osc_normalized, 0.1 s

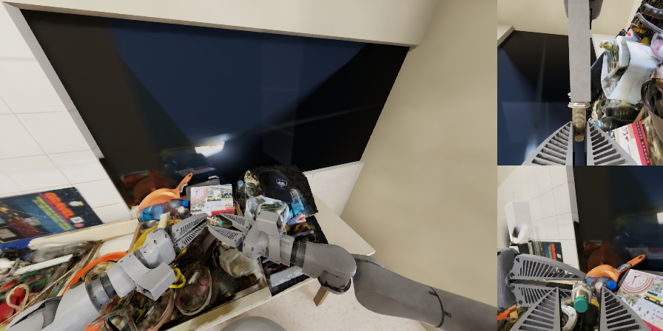R 360 126 313, 43 90 -8, 89 -43 -10, 47. L 377 176 312, 79 -60 -9, -11 0 -99, 13. Base. Camera 51 24 711, 86 0 -50, 0 -100 0

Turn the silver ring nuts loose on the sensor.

[0.000, 0.000, 0.000, 0.000, 0.000, 0.000, 0.18, 0.000, -0.008, 0.001, 0.000, 0.000, 0.000, 1.00, 0.000, 0.000, 0.000]
